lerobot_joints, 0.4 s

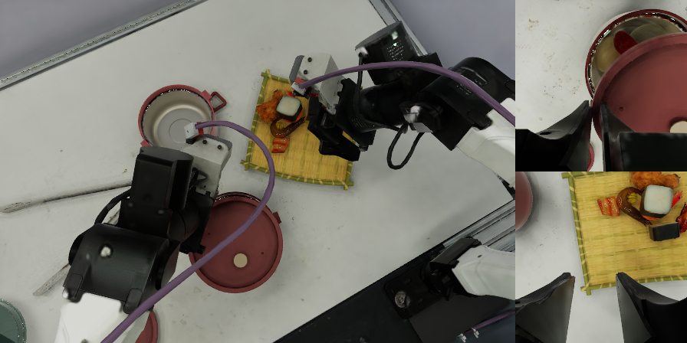R joints 8 79 69 -52 -22 -27, 301 -216 170, 39 43 -81, 68 -73 -6, 40. L joints -42 99 89 -54 6 5, 280 36 162, 27 -35 -90, -76 -65 3, 8. Camera 158 2 775, 23 -14 -96, -48 -88 1
{"right_j1.pos": 7.7, "right_j2.pos": 79.3, "right_j3.pos": 69.4, "right_j4.pos": -51.9, "right_j5.pos": -21.8, "right_j6.pos": -27.3, "right_grip.pos": 45, "left_j1.pos": -42.0, "left_j2.pos": 99.3, "left_j3.pos": 88.9, "left_j4.pos": -53.8, "left_j5.pos": 5.7, "left_j6.pos": 5.2, "left_grip.pos": 9}

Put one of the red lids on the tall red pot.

{"right_j1.pos": 7.7, "right_j2.pos": 79.3, "right_j3.pos": 69.4, "right_j4.pos": -51.9, "right_j5.pos": -21.8, "right_j6.pos": -27.3, "right_grip.pos": 46, "left_j1.pos": -41.4, "left_j2.pos": 104.5, "left_j3.pos": 92.6, "left_j4.pos": -56.4, "left_j5.pos": 5.3, "left_j6.pos": 6.0, "left_grip.pos": 0}
